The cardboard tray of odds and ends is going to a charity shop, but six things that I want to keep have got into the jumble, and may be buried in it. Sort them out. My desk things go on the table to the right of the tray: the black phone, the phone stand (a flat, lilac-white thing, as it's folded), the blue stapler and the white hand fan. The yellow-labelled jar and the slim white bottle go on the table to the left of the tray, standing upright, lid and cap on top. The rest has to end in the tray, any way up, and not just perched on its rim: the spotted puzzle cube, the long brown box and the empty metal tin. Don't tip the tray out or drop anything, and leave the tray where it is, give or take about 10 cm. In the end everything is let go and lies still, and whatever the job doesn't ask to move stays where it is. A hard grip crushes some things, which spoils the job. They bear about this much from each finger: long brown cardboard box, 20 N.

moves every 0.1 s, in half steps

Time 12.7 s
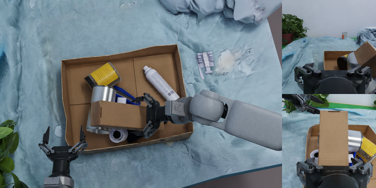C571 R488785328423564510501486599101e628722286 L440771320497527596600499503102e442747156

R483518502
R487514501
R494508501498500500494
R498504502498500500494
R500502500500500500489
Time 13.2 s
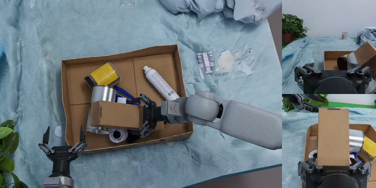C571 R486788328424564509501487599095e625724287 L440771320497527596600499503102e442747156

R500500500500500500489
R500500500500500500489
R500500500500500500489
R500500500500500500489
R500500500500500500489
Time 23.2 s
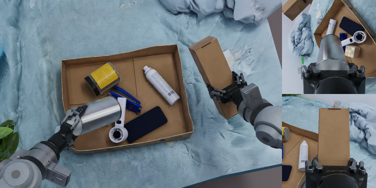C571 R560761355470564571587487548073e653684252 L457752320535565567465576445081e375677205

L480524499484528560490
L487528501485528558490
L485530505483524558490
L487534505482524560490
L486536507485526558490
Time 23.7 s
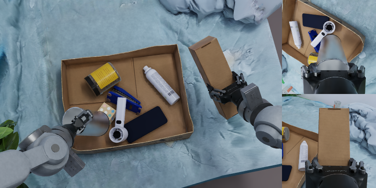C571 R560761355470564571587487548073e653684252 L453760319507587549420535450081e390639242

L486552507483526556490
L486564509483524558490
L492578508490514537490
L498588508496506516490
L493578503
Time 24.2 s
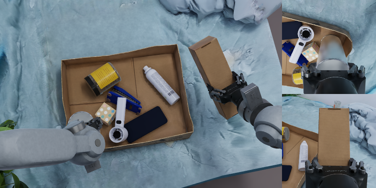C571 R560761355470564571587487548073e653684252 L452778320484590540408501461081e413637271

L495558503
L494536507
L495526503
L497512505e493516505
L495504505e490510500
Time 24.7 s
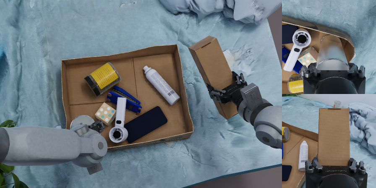C571 R560761355470564571587487548073e653684252 L451786320484590540408501461081e414644277

L497500505
L497498505
L497500505
L497500505
hold
hold
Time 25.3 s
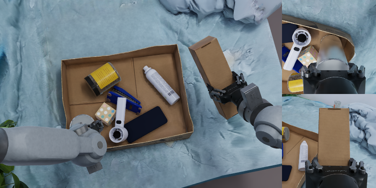C571 R560761355470564571587487548073e653684252 L451786320484590540408501461081e413644277

hold
hold
L500500500500500500521
L500500500500500500521
L500500500500500500518
L500500500500500500507
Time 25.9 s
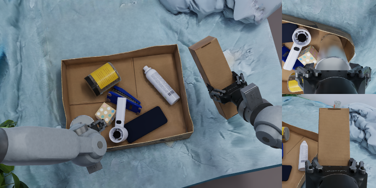C571 R560761355470564571587487548073e653684252 L451786320484590540408501461100e413643276

hold
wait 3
L505468489
L509436477
L521408472501504496500
L524400468499504496500
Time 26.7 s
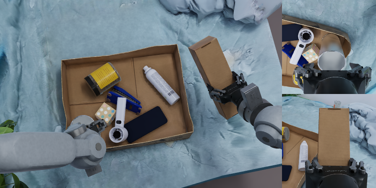C571 R560761355470564571587487548073e653684252 L453772317485590540408501461101e410636269

L551412501498510481484
L577432538495518466484
L577468567490512461479
L574494587489508460488
L570524590486502464490
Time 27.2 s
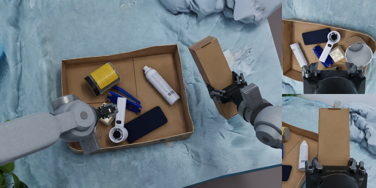C571 R560761355470564571587487548073e653684252 L472764327517594531408527470077e403637261

L563534592485496468495
L563544590482494471500
L559548591482494471500
L560552590482494471500
L555554591482492473500
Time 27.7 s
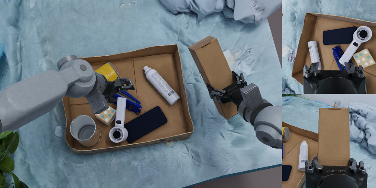C571 R560761355470564571587487548073e653684252 L489776347541590515419544461074e410655279

L557554591482492473500
L557552593483490474500
L552552588485490476500
L552550580487492476500
L537542556493494486500
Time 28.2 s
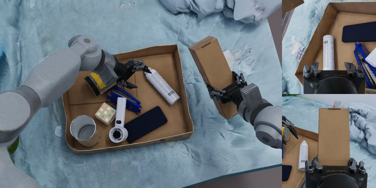C571 R560761355470564571587487548073e653684252 L504790365560580505433553449074e423678293

L523534534497496495500
L519518517e515534506
L519514506e508526502
L512506503
L506500501
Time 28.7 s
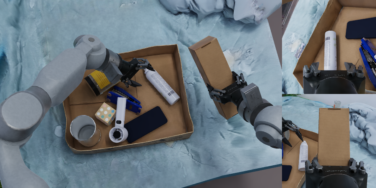C571 R560761355470564571587487548073e653684252 L507795368561579505434554448074e428685295

L504498501
L504498501
hold
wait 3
L516518500
L533536499
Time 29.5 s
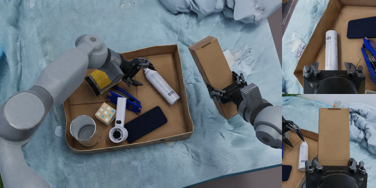C571 R560761355470564571587487548073e653684252 L509797368561579505434554448074e429687295

L540546497
L533544501
L521534507
L515526506
L507518504
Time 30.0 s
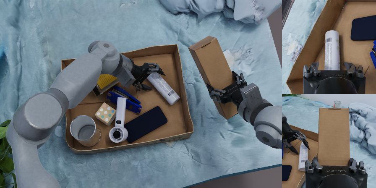C571 R560761355470564571587487548073e653684252 L517805368561579504434554448074e436694297

L505514503
L502508502500500502460
L500504502500500502460
L500504500500500500460
L498502500500498500460
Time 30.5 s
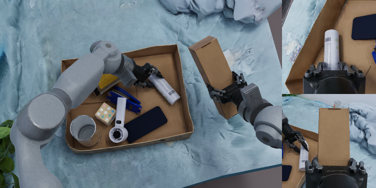C571 R560761355470564571587487548073e653684252 L518806368561579504434554448044e438695297

L498502500500498500460
L498502498500500500460
L498502500500500500460
L498490500
L498476498
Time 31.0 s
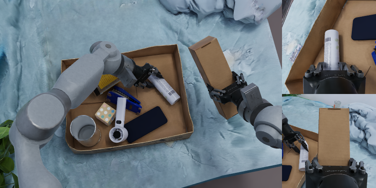C571 R560761355470564571587487548073e653684252 L517806368560580504434553448044e437693297

L500452500
L503434505
L507424506
L505422503
L506432501
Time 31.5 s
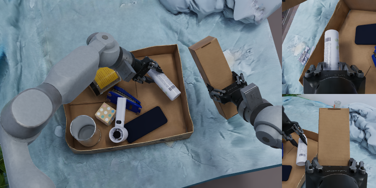C571 R560761355470564571587487548073e653684252 L517791368560580504433553447044e432684297

L505442503
L506468499
L506484501e492502498
L504492501e492508498
L503494503
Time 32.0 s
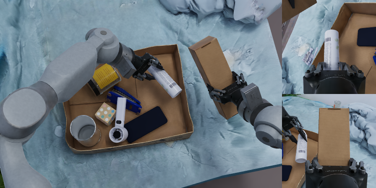C571 R560761355470564571587487548073e653684252 L517786368560580504433553448044e430681296

L503494503
L503494503
L503496503
L503496503
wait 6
L466488496506504508490
L434474493513506515490
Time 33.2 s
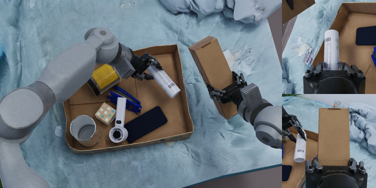C571 R560761355470564571587487548073e653684252 L513784368558581506431553450044e428678295

L403462494518506521490
L396460487519508523490
L398462481521510525490
L398460481521510525490
L398460481519510523490
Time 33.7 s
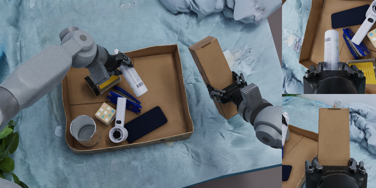C571 R560761355470564571587487548073e653684252 L486773367540590520417544465044e413662284

L395460482519508523490
L395460484519508525490
L399460483521508525490
L396464487521508523490
L393468484521506523490
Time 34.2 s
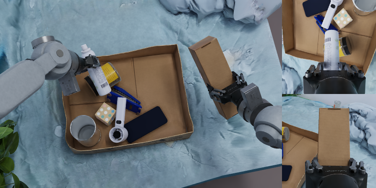C571 R560761355470564571587487548073e653684252 L458763365521591536407530479044e401651269

L390474489525502526490
L391480491525502526490
L393494494527500525490
L387500499531496526490
L393518500532490524490
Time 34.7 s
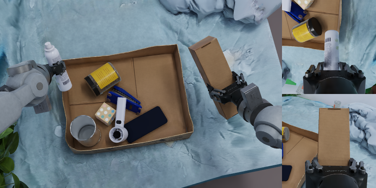C571 R560761355470564571587487548073e653684252 L428758367499580560402512483044e390650256

L396528507533486524490
L401550512536482523490
L404564515538480521490
L409574514537478519490
L407572520537478519490
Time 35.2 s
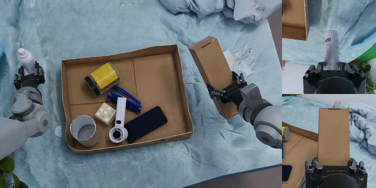C571 R560761355470564571587487548073e653684252 L404770372474551582405502468044e389664261

L428576518527482514490
L442584511520486511490e509608533
L470566507511494507490e498592508
L482554500
L491526504
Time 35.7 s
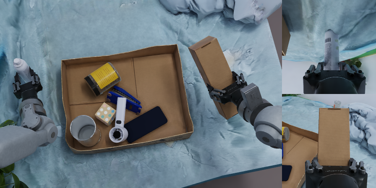C571 R560761355470564571587487548073e653684252 L395787374464540585408500461044e391684268

L497518503
L500510502e492522490
Le491516488
L494498499
L494498499
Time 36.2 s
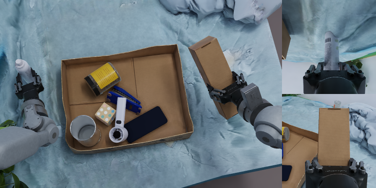C571 R560761355470564571587487548073e653684252 L395789375465539585408500461044e391687267

L496498499
hold
hold
L498498500500500500522
L498500500500500500522
L500500500500500500519
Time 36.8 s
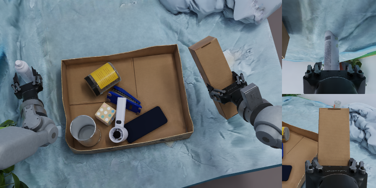C571 R560761355470564571587487548073e653684252 L394788375464539585408500461061e390687267

L502502500500500500507
hold
hold
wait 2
L512482474
L522462450
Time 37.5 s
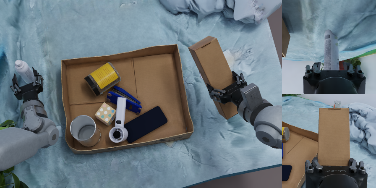C571 R560761355470564571587487548073e653684252 L395785372464538585408500461064e389685264

L538446431497504497500
L550440423491508496500e450462421
L570440446475524492510e443454392
L587444471464538486510
L588430493465544484515
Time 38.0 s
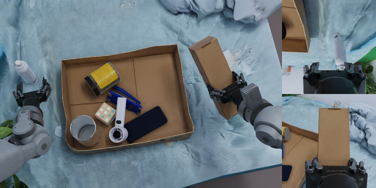C571 R560761355470564571587487548073e653684252 L411772360484557580402499481074e379672246

L583440494462544485510
L577448497462544487514
L571448502462544487509
L564456508468546489512
L561468512472548487508
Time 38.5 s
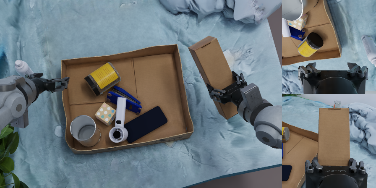C571 R560761355470564571587487548073e653684252 L433762357524581553404513524092e381660243

L551500512478552487510
L543516520487554487506e546480584
L529560519495552485505e545512592
L517582524506552485500
L509600516506546485500
